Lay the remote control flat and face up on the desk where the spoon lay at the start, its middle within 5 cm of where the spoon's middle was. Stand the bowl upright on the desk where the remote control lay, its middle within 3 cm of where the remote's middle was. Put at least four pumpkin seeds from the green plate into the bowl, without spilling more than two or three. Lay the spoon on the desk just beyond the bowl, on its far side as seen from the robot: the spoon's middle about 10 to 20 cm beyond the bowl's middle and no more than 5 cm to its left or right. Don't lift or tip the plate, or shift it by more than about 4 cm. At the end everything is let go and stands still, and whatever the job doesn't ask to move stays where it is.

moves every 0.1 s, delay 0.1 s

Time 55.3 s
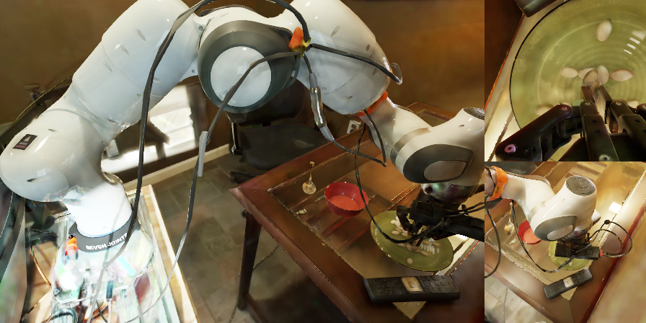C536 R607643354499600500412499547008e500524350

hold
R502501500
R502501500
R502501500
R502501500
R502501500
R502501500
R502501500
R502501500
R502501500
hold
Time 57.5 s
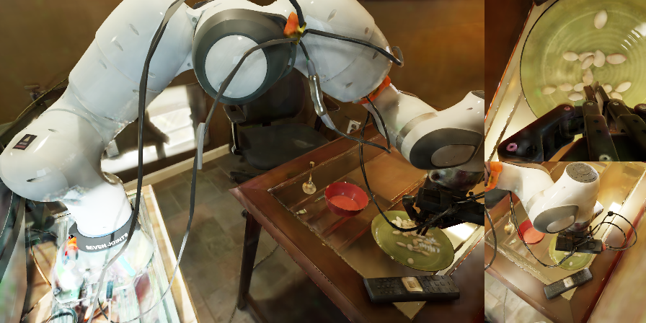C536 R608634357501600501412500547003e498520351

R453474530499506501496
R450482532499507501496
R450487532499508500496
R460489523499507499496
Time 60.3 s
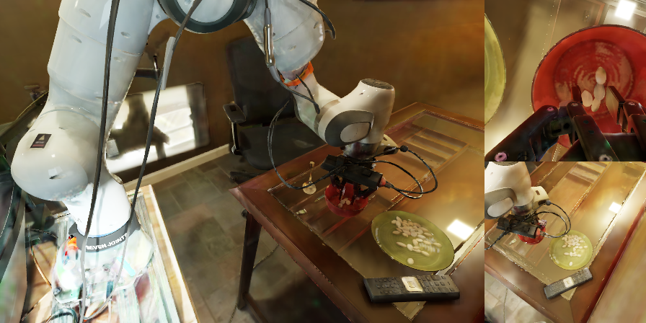C536 R575640390501600500422500563028e485503363

hold
hold
R501495501
R501487501
R503473499
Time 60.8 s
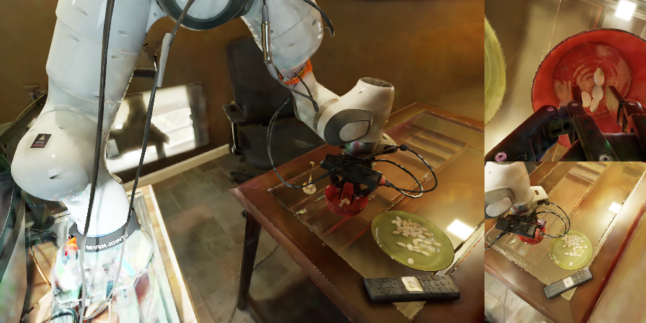C536 R574639389501600500423501563028e484502363

R503461498
R504455494500500502510
R506454491500500503510
R506463491500500503512
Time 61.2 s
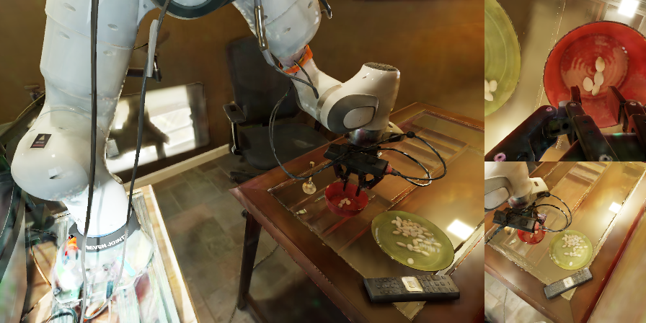C536 R576629389503600500423502563033e481498362

R507472492
R506485495501499503500
R504494498501498503500
R503499500501498503500
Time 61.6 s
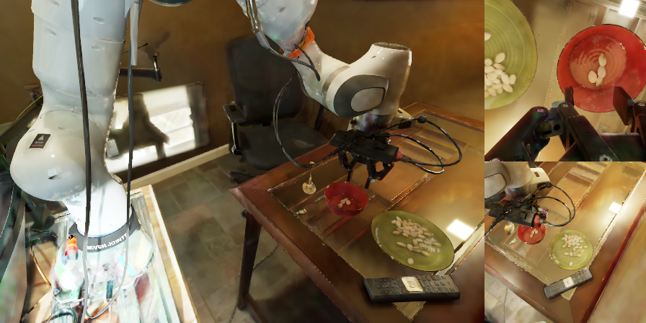C536 R578621386503600499424503565041e477495360

R502500501501498503500
R502500501501498503500
R502500501501498503500
R503500501501498503500
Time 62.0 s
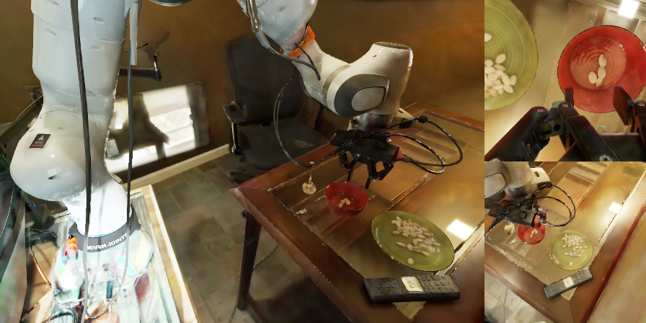C536 R577621386503600499424503564041e477495360

R504501502
R504502503
R503504505
R501504504
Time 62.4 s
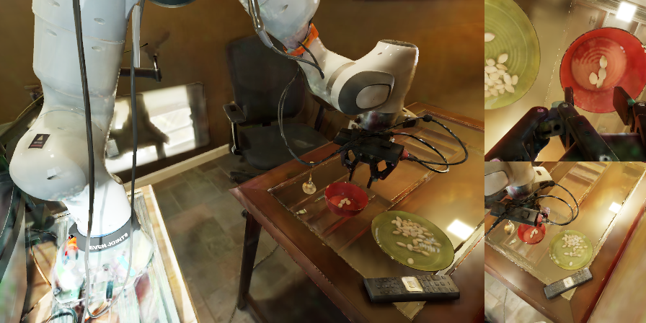C536 R578620386501600499422501563041e478495360

R500503503
hold
hold
R500498499
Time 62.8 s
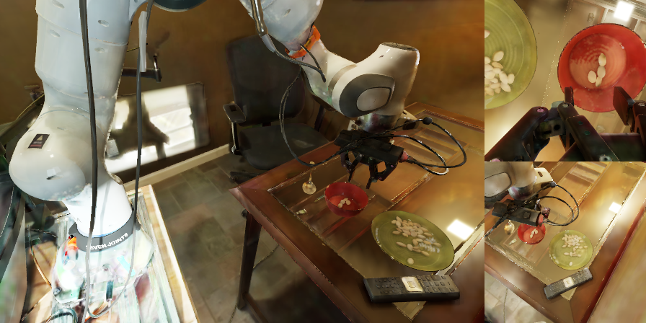C536 R578621387500600500422500563041e478496360

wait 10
R493500505498502497500
R487501510496503495500
R477504519492507491500
R468506524488509487500
R471505519490508488500
R468505520489509487500
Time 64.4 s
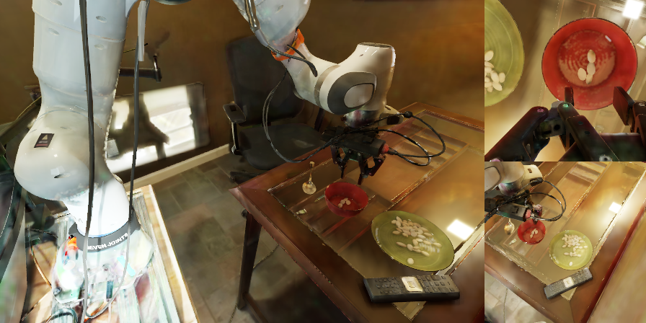C536 R574622393506600494426508567041e476495364

R468505518488510486500
R474504513489509487500
R480516510492507489500
R489527503494506491500
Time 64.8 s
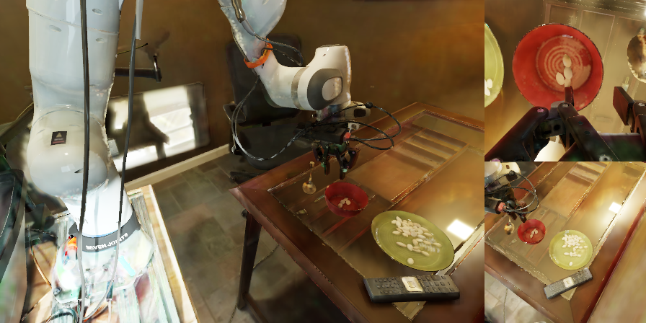C536 R565625400514597481433523570041e471493369

R498531495497504493500
R504534493498502495500
R507531493499501496500
R508527495499501496500
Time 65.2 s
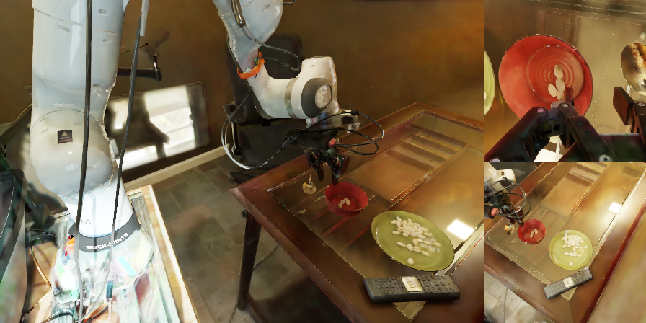C536 R562632399517596477436528572041e472494372

R508518499499500496500
R507512502500500496500
R507507503500500496500
R507504503500500496500
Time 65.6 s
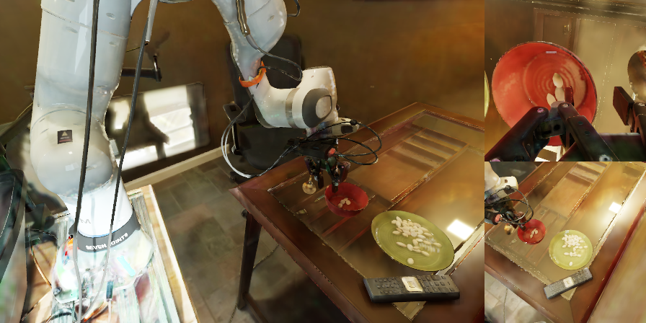C536 R563636397517596477437528572041e474496373

R507504503499500496460
R507504503499500496460
R505505503499500497461
R504504502500500498470
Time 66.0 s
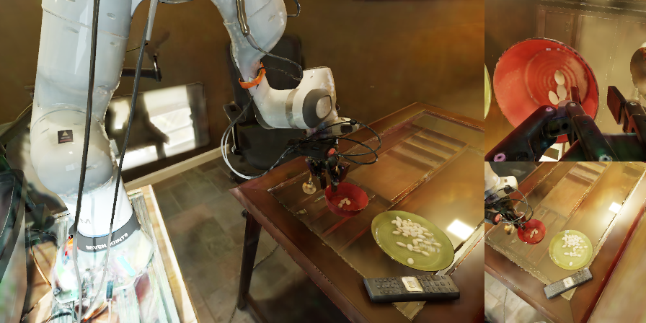C536 R564637398519595477437530572025e474496374

R503503501500500499479
R502501500500500500487
hold
hold
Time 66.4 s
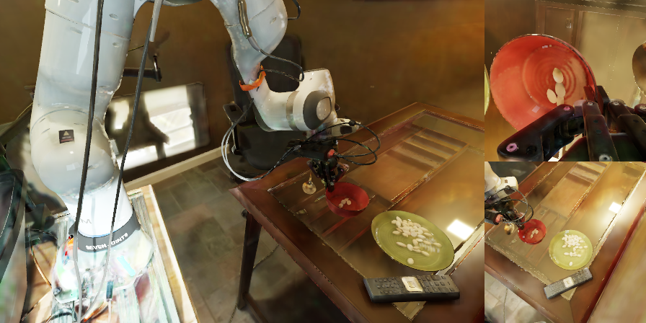C536 R565637398520595477438531572004e475497375

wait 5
R499494500
R499488500
R499479500
R498470499
R496468498
